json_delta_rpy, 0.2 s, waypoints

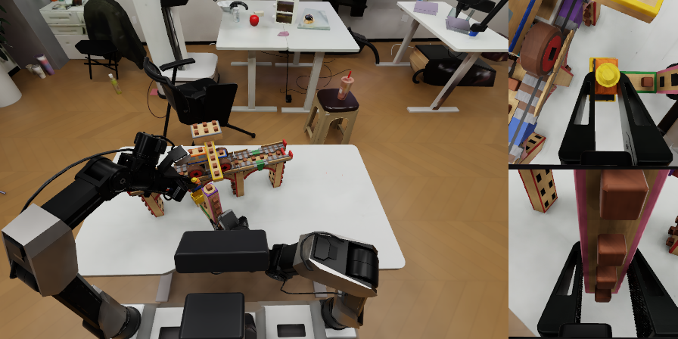R 239 37 160, 78 58 -26, 60 -80 0, 31. L 313 106 249, 42 -56 -71, -80 -60 0, 17. Camera -86 -54 804, 62 -4 -78, -4 -100 1

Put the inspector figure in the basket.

{"right": {"position": {"x": 0.0, "y": -0.1, "z": 0.2}, "grip": 0.00}, "left": {"position": {"x": 0.0, "y": -1.2, "z": -7.7}, "rotation": {"roll": 0.3, "pitch": -0.1, "yaw": -0.1}, "grip": 0.00}}
